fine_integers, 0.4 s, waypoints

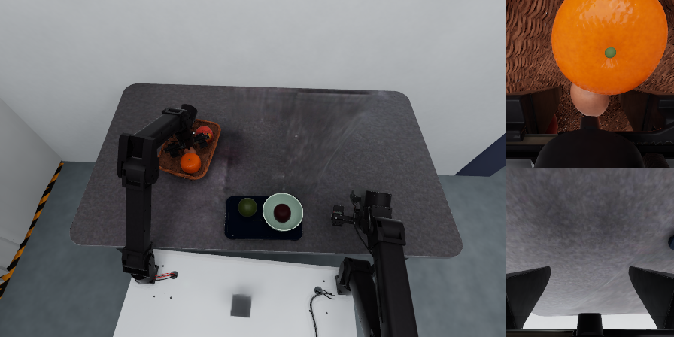R 185 -331 118, 51 -6 -86, 11 99 0, 88. L 463 252 27, 14 3 -99, -43 90 -3, 67. Camera -170 -16 946, 53 2 -85, 5 -100 1
18541,-33086,11779,1364,26005,-410,8759,46282,25160,2657,-6587,29216,-9,6682

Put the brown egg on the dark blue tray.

18534,-33093,11787,1358,26006,-414,8780,46318,25173,2486,-6587,29240,53,3412
